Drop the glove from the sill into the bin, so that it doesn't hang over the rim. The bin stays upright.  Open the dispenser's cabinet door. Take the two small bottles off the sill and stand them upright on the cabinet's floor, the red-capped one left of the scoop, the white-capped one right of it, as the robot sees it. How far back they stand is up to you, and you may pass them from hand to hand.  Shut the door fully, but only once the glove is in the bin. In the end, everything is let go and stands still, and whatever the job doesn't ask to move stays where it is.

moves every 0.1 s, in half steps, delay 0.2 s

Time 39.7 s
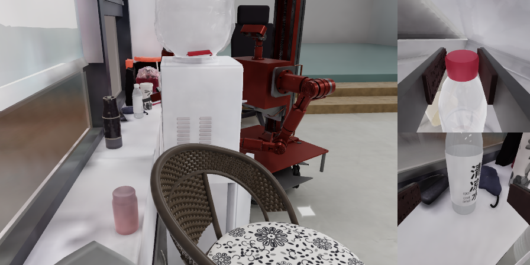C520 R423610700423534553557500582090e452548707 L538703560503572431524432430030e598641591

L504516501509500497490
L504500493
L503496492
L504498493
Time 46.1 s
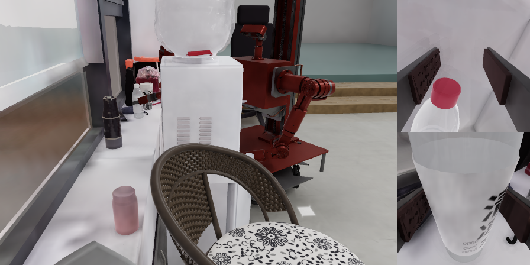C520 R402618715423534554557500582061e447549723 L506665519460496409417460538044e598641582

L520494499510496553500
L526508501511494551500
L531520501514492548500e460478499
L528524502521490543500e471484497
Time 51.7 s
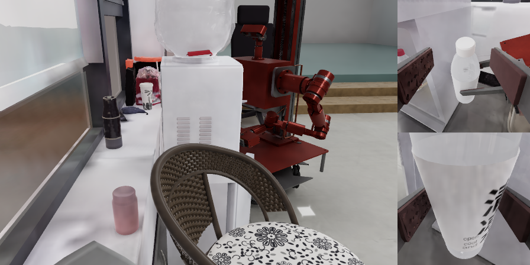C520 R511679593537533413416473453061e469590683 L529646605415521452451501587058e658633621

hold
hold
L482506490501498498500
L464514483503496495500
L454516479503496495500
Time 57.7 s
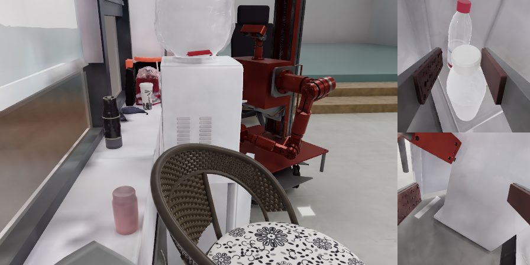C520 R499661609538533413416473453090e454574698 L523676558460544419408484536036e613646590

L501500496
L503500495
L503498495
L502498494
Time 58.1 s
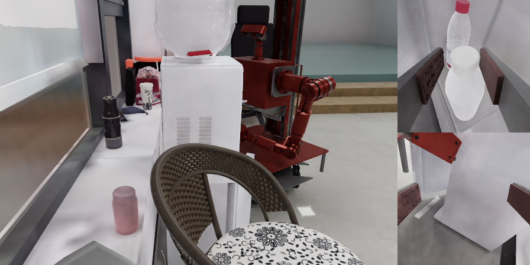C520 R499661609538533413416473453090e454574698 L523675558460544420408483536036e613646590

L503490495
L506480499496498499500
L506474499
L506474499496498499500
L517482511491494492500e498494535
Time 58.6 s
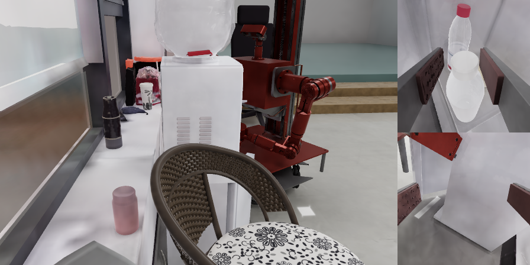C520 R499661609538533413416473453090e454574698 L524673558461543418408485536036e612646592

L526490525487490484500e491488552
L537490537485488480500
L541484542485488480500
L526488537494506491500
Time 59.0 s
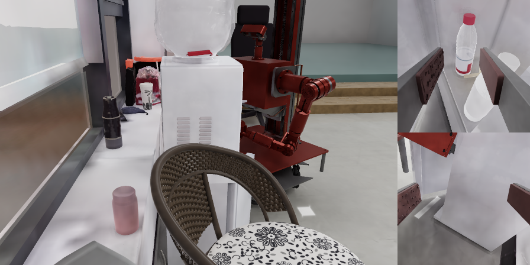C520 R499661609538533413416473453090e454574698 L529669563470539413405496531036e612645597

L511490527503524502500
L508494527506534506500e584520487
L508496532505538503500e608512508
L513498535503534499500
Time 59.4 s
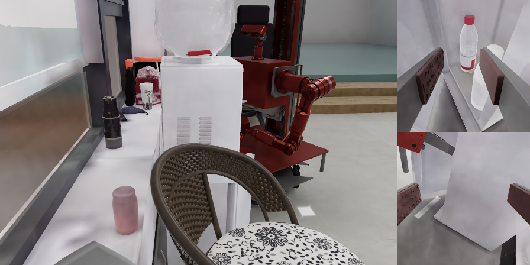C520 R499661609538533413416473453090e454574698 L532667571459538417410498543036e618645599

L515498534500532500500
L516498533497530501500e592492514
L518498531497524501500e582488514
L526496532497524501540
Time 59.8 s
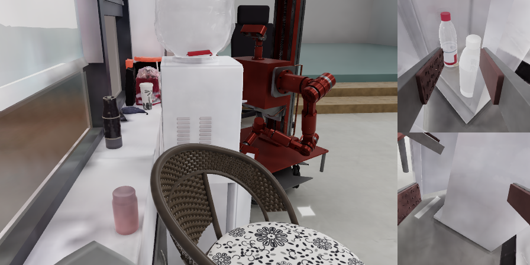C520 R499661609538533413416473453090e454574698 L534665578439538430424497565036e638646600

L530494535496524502540
L539492539494522506540e588472509
L547492541492520509521e591464511
L555492537490514508506
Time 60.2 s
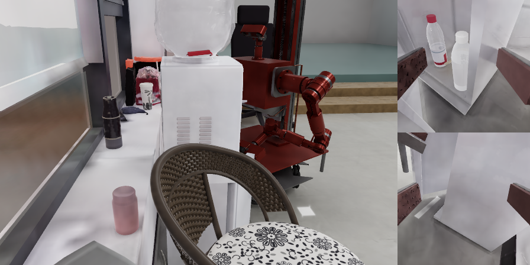C520 R499661609538533413416473453090e454574698 L540663586427534441437498577088e655642601

L558488532489508509500
L559488516491502510500e560466507
L563486504491500510500e557464505
L554488481489496509500
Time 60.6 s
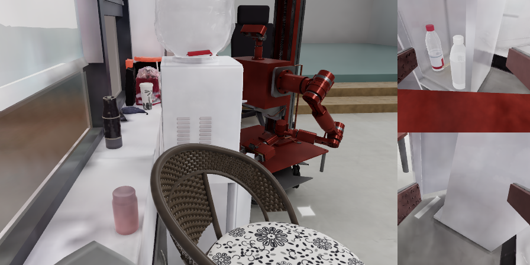C520 R499661609538533413416473453090e454574698 L552660592421523444442499581093e670636602

L549488460489492509500
L536490454493492507500e532478500
L524494458495494504500e529472515
L513498477
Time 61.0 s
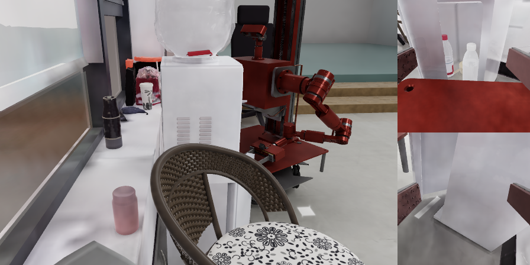C520 R499661609538533413416473453090e454574698 L562659586422514440439501579093e678631601

L503500495
hold
hold
L490500483
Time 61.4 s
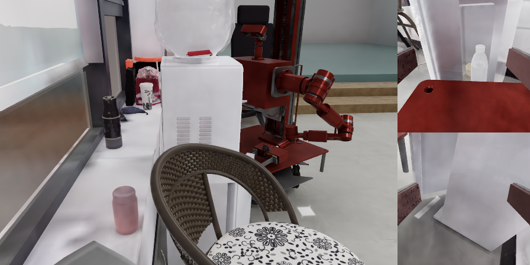C520 R499661609538533413416473453090e454574698 L564658583423513438438502578093e681628602

L479500471
L470500477502500501500e489498527
L465500484e485494540
L464500500
L461500515500504500500
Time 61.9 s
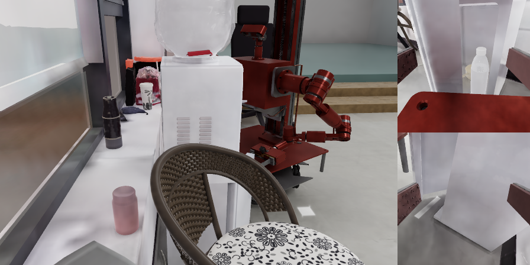C520 R499661609538533413416473453090e454574698 L558658579422513439438501579093e678629605

L452498518500506500500
L446500519500506500500e467506531
L443500517502508501500e465506530
L447500515500508500500
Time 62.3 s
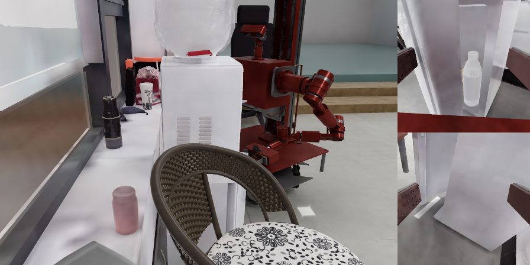C520 R499661609538533413416473453090e454574698 L548658582420513441441500580093e673631610

L449500511500506500500
L451500508500506500500
L456498504
L463498501500504500500
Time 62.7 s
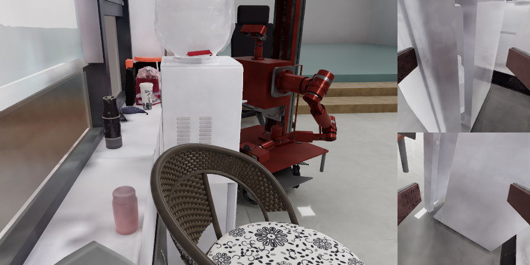C520 R499661609538533413416473453090e454574698 L536658584417513446445500584093e666633613

L470500501500504500500e479516488
L473500501502504501500e480516484
L478498500
L482500498
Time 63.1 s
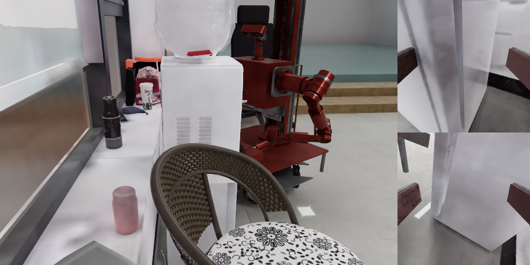C520 R499661609538533413416473453090e454574698 L529658584416513448447500585093e660636613

L484500499500502500500
L484500499
L491500499e491510484
Le497508483
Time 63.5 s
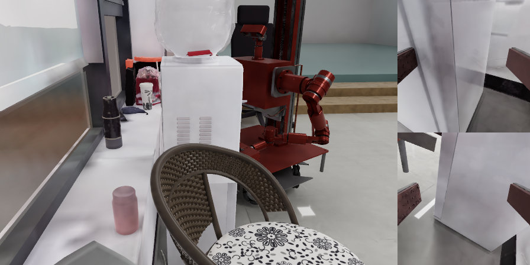C520 R499661609538533413416473453090e454574698 L526658585415513449449501586093e658637612

L500500500500500500500
hold
hold
hold
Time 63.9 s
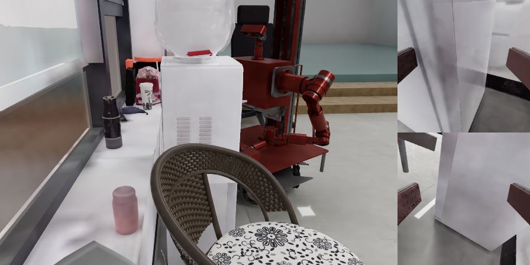C520 R499661609538533413416473453090e454574698 L527658584415513449448501586093e659637611

L521498512
L540494522
L544494527
L543494526
L524496514
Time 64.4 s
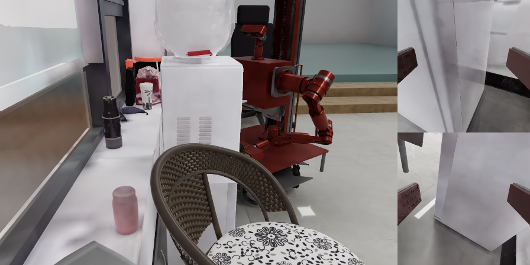C520 R499661609538533413416473453090e454574698 L533657588415513449449502586093e663636611

L507500504
hold
hold
hold
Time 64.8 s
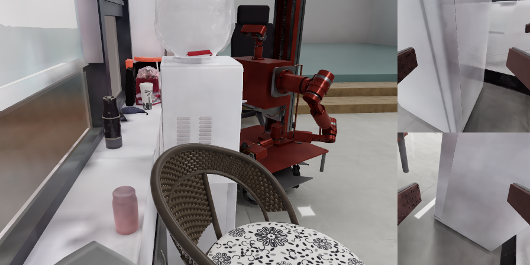C520 R499661609538533413416473453090e454574698 L537656590415513449448502586093e666634611

hold
hold
hold
hold
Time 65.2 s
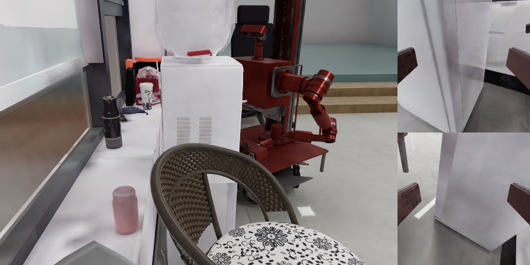C520 R499661609538533413416473453090e454574698 L537656590415513449448502586093e666634611

hold
hold
hold
hold
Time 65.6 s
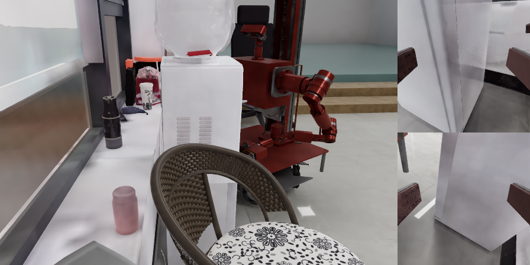C520 R499661609538533413416473453090e454574698 L537656590415513449448502586093e666634611

hold
hold
hold
hold
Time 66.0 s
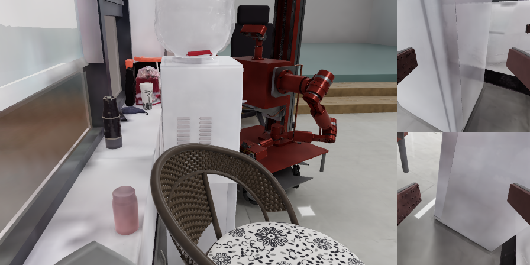C520 R499661609538533413416473453090e454574698 L537656590415513449448502586093e666634611

done
